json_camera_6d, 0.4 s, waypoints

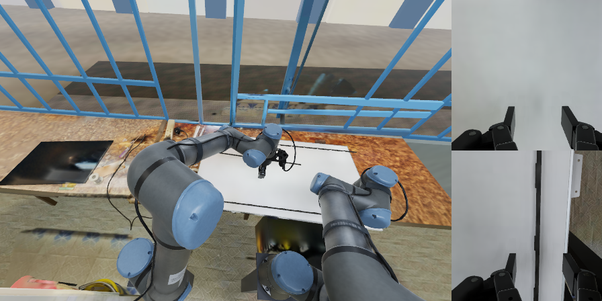R 503 278 794, 0 64 77, -13 76 -64, 49. L 183 118 924, 0 64 77, -16 76 -63, 49. Camera 899, 3 -64 -77
{"right": {"position": [0.503, 0.278, 0.794], "rotation": [0.992, 0.096, -0.083, -0.127, 0.759, -0.638], "gripper": 0.049}, "left": {"position": [0.183, 0.118, 0.924], "rotation": [0.988, 0.123, -0.096, -0.156, 0.760, -0.630], "gripper": 0.049}}

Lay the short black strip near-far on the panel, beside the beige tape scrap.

{"right": {"position": [0.503, 0.278, 0.794], "rotation": [0.992, 0.096, -0.083, -0.127, 0.759, -0.639], "gripper": 0.050}, "left": {"position": [0.190, 0.029, 1.028], "rotation": [0.984, 0.142, -0.107, -0.177, 0.752, -0.635], "gripper": 0.050}}
